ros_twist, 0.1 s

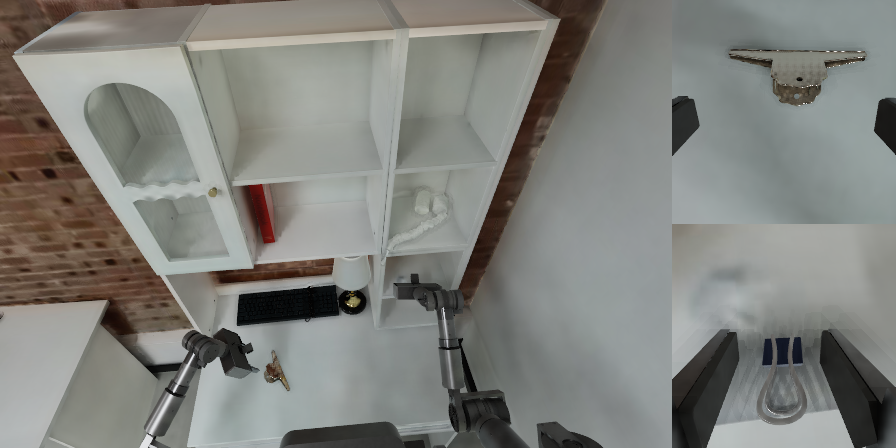R 675 -303 273, 67 -7 -74, -10 -99 0, 37. L 499 297 158, 17 -38 -91, -91 -41 0, 80. Camera -56 -1 1379, 70 -3 -71, -8 -100 -3

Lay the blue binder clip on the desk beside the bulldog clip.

right_twist: {linear: {x: 0.003, y: -0.002, z: 0.012}, angular: {x: 0.00, y: -0.05, z: 0.00}}
right_gripper: {position: 0.012}
left_twist: {linear: {x: 0.000, y: 0.000, z: 0.000}, angular: {x: 0.00, y: 0.00, z: 0.00}}
left_gripper: {position: 0.080}
